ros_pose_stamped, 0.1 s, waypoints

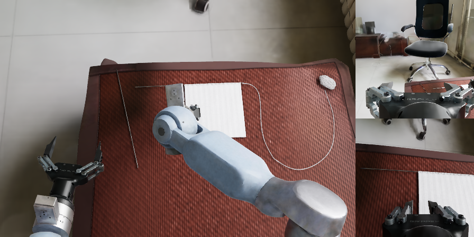R 682 -49 28, 53 -12 -84, 1 -99 14, 32. L 534 213 200, 95 -14 -28, -15 -99 -2, 103. Camera 109 -5 1267, 40 -1 -92, -4 -100 0
right_pose: {position: {x: 0.6818, y: -0.0487, z: 0.0277}, orientation: {x: 0.959, y: 0.022, z: 0.275, w: 0.068}}
right_gripper: {position: 0.0320}
left_pose: {position: {x: 0.5336, y: 0.2135, z: 0.2001}, orientation: {x: 0.797, y: -0.068, z: 0.599, w: 0.037}}
left_gripper: {position: 0.1034}

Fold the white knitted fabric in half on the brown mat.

right_pose: {position: {x: 0.6831, y: -0.0515, z: 0.0197}, orientation: {x: 0.959, y: 0.022, z: 0.273, w: 0.068}}
right_gripper: {position: 0.0314}
